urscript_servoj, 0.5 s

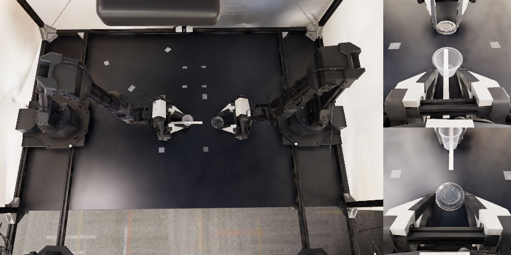R joints -1 10 73 -1 -50 0, 2 -140 16, -2 84 -55, 100 2 0, 44. L joints 0 27 46 -1 -49 1, 2 -7 16, 0 -92 -40, -100 0 0, 30. Camera -311 -27 975, 29 0 -96, -1 -100 0
servoj([-0.0186, 0.1826, 1.2781, -0.0239, -0.8779, -0.0072]) # right
rq_move(61) # right
servoj([-0.0041, 0.4726, 0.7998, -0.0087, -0.8596, 0.0088]) # left
rq_move(124) # left

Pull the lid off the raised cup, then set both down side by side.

servoj([-0.0142, 0.2172, 1.2905, -0.0181, -0.9107, -0.0097]) # right
rq_move(1) # right
servoj([-0.0023, 0.4768, 0.7997, -0.0077, -0.8661, 0.0083]) # left
rq_move(0) # left
